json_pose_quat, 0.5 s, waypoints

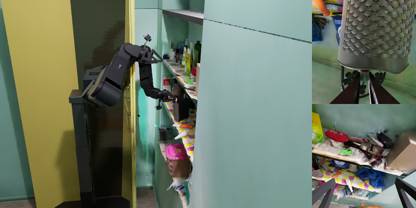R 345 -303 459, 93 0 -37, 10 -96 27, 99. L 497 -8 141, 89 -41 -21, 40 91 -8, 13. Camera 128 -1757 758, 13 93 -34, 99 -14 0
{"right": {"position": [0.345, -0.303, 0.459], "rotation": [0.082, 0.819, 0.120, 0.555], "gripper": 0.099}, "left": {"position": [0.497, -0.008, 0.141], "rotation": [0.608, 0.134, 0.766, -0.159], "gripper": 0.013}}

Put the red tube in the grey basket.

{"left": {"position": [0.499, -0.003, 0.141], "rotation": [0.608, 0.128, 0.768, -0.157], "gripper": 0.000}}
